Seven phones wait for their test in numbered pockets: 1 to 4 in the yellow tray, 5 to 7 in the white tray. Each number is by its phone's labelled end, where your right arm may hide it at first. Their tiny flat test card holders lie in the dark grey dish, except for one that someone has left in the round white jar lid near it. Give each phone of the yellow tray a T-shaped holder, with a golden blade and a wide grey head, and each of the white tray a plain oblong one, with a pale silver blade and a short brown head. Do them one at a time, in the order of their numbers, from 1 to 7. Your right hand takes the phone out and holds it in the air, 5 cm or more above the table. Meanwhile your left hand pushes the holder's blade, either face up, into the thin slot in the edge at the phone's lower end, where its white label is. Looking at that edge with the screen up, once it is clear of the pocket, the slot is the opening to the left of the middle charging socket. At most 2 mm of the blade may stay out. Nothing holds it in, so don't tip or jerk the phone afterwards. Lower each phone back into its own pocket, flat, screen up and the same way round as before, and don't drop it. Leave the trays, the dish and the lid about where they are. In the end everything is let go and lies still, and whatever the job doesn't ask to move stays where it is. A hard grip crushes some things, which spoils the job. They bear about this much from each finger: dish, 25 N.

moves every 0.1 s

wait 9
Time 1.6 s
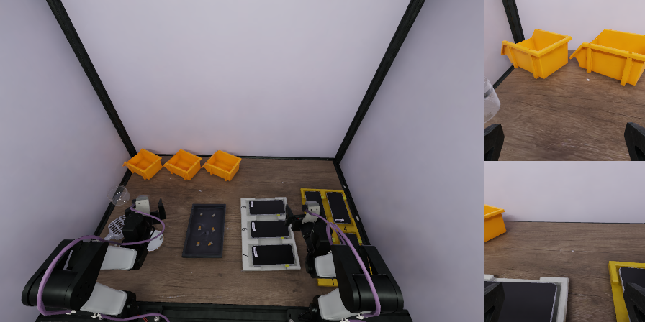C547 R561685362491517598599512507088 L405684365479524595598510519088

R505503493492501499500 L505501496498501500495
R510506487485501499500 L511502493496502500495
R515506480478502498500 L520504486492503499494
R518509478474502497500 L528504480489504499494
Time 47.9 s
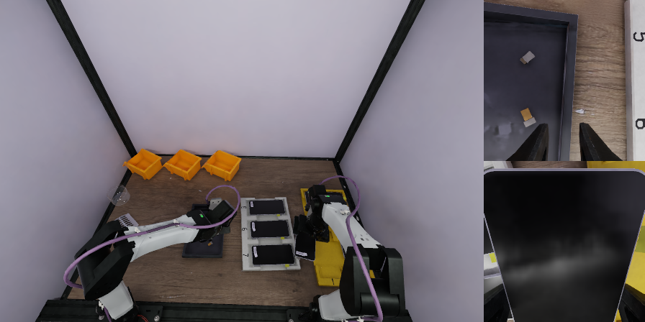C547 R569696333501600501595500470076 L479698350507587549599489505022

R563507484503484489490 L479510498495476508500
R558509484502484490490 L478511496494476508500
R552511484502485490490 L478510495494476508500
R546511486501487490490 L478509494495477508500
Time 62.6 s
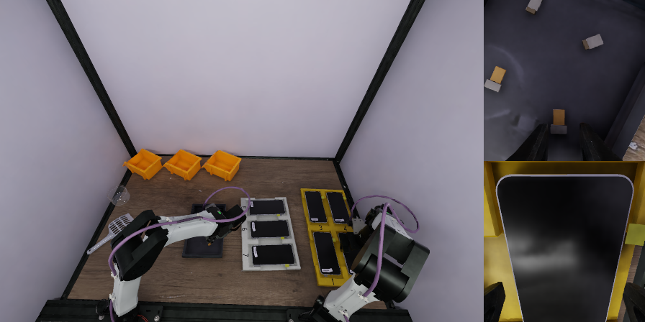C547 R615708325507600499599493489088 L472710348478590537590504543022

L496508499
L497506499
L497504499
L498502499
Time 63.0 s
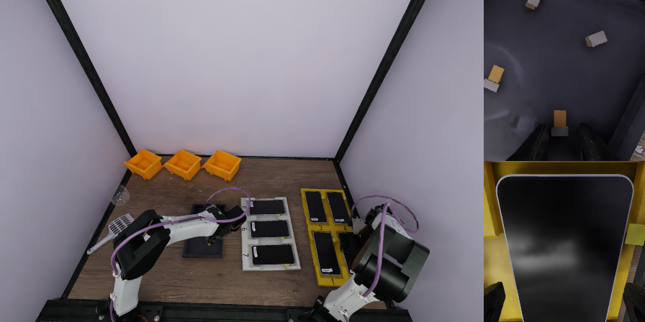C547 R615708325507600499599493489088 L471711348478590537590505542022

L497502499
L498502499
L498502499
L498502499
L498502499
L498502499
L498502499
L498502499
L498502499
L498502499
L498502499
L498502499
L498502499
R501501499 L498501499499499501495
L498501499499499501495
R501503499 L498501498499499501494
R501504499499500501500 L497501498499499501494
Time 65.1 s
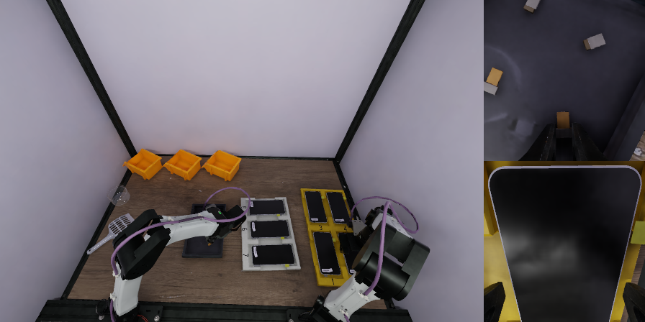C547 R615710324506600497599494488088 L471711348478590537590505543011

R501508502 L498501497499500501495
R502505503 L499501498499500501495
R503503503 L499501498499500501495
R503503503 L499501498499500501507
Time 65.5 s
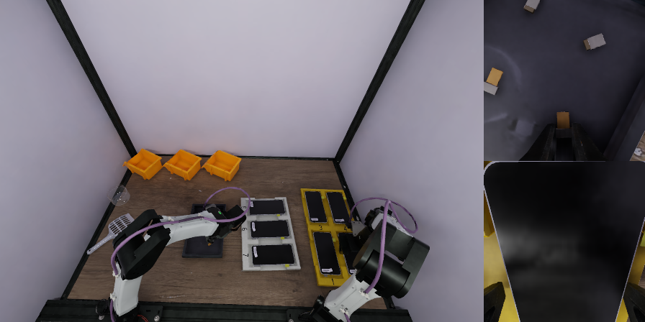C547 R615711324505600496599495488088 L471711348478590537590505543011

R503502503 L499501498
R503502504 L499501498
R503500504 L499501498
R503499504 L499501498
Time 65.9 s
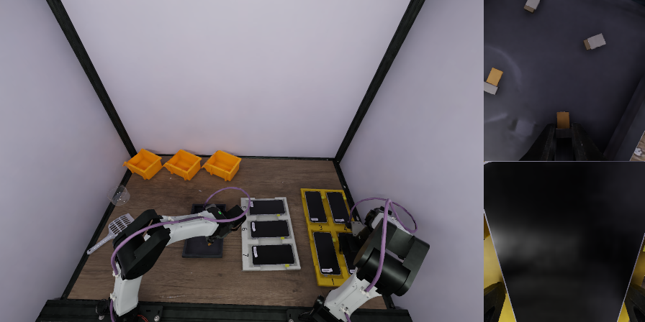C547 R615712324504600495599496489088 L471711348478590537590505543011

R502499503 L499501498
R502499503 L499501498
R501499502
hold
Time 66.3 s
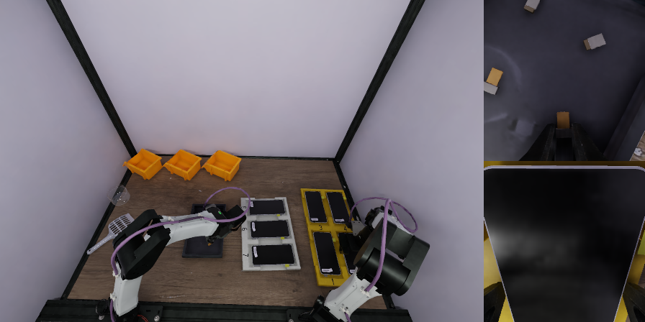C547 R616712325504600496599495489088 L471711348478590537590505543011

hold
hold
R500500500500500500460 L500499499500500500500
R500500500500500500460 L500496499
R500495500500500500460 L501492500501500498500
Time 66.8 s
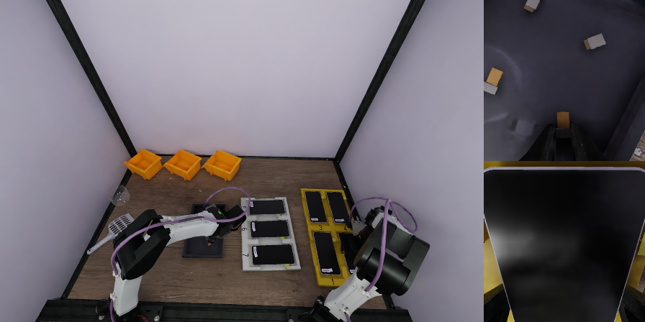C547 R616712325504600496599495489076 L471711348478590537590505543011

R500490500500500500460 L502487501502500497500
R500476500500500500460 L501483501502506497500
R500462500 L501479501502513498500
R487458502500503500490 L502476500502519498500
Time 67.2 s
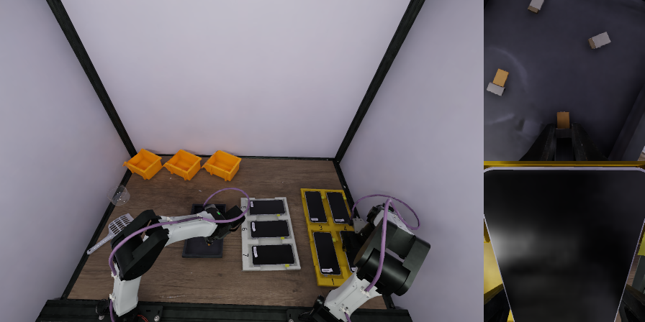C547 R617708326505600496599495489076 L469711347477590536592508539011

R474457503500505499490 L505472502502523496500
R459467505499508500490 L512470506503523494500
R449476507499510500490 L517468509505522492500
R448484508499512500490 L521469511506521491500
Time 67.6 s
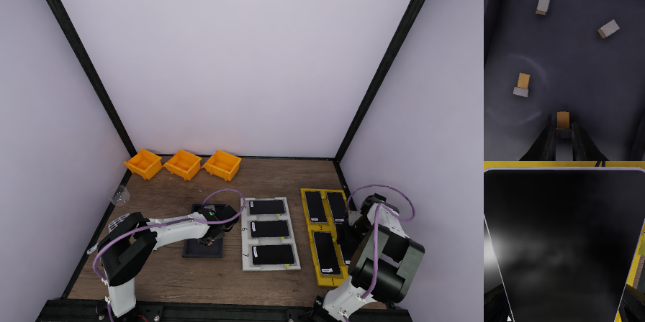C547 R609700329505600497599494487076 L466708345479591535596513524011

R463489502499512500490 L521474511506516490500
R463492499499513500490 L521474511506515490500
R460494498498514501490 L521473511507515490500
R452494500498514501490 L520471510507517490500
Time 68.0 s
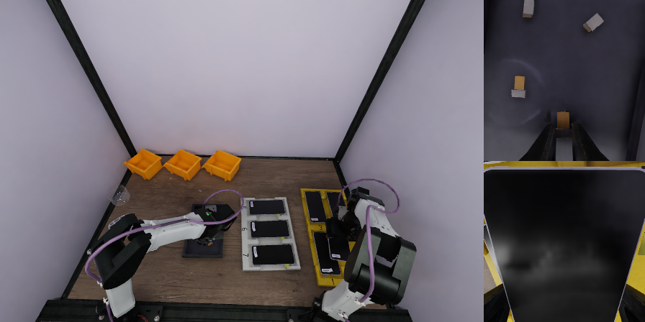C547 R597698334505600497597494478076 L467707345484592535599514509011

R460494498498511501490 L520472510508514489500
R462494498498512500490 L521471511508515489500
R462494497498514500490 L522472510508515489500
R455494500498515500490 L522471509507517490500
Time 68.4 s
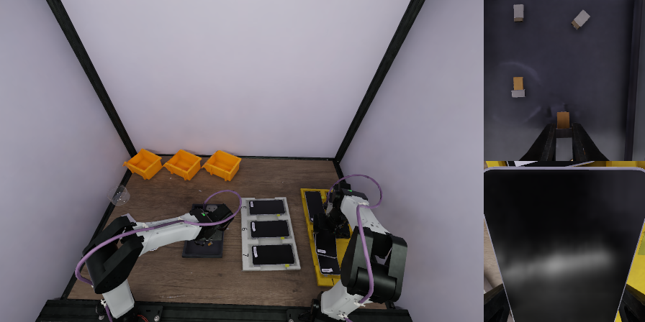C547 R585697336505600496595494471076 L467705344489593535599513498011

R462494499499511500490 L521472510507514490500
R464492500499513500490 L522471510508515489500
R465491502500514500490 L522472509508516489500
R458490506500515500490 L522471508508517489500
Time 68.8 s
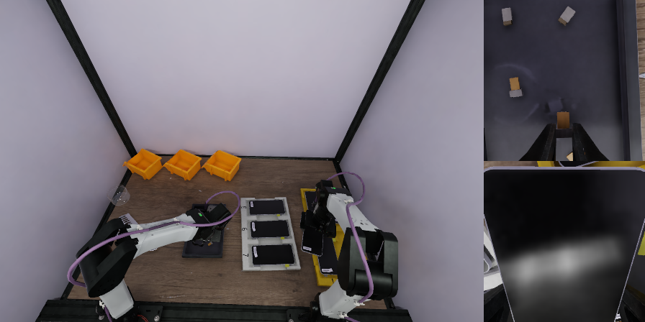C547 R573697338504600494593494463076 L468704343493594535598513487011

R465490506500511499490 L522471510508514489500
R465491507500512499490 L523470510508515489500
R465494506499514499490 L523471509508516489500
R459495506498515500490 L523470508508517489500
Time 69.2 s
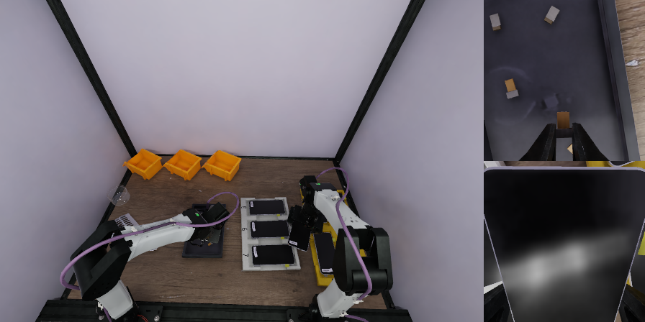C547 R562695341504600496590495456076 L469702343497594534596512476011

R466495505498511500490 L522471509508514489500
R467494505499512499490 L522470509508515489500
R466494505499513499490 L522471508508516489500
R459493507498514499490 L522470507508518489500
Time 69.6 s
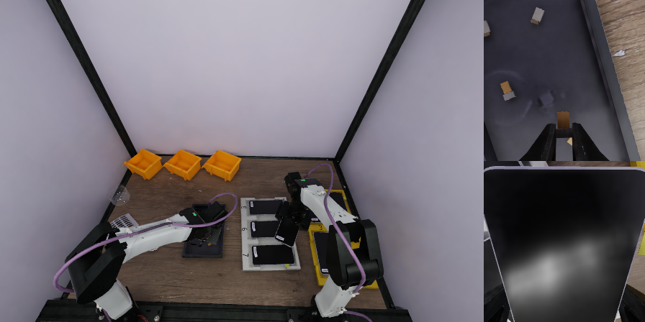C547 R550694345503600495586495449076 L470701342501595532593511465011

R466494504499511499490 L521471507508514489500
R467494504498512499490 L522470508508515489500
R467494503498513499490 L522470507508516489500
R460493507498514499490 L522470506508518489500
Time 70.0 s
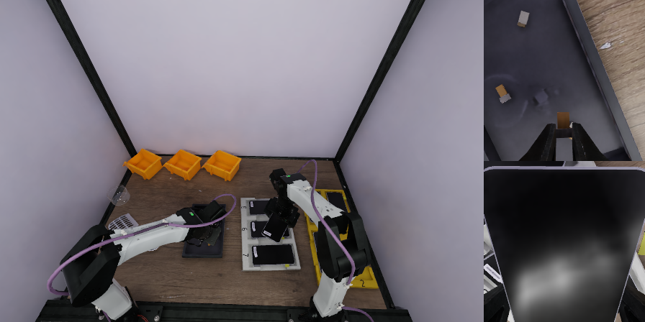C547 R539693348503600494581494442076 L471700341506595531589509455011

R467495504499511499490 L521470507508514489500
R466495502499511499490 L520470506508515489500
R468494501498513498490 L520471506507516490500
R461493506498514498490 L520470505507518490500
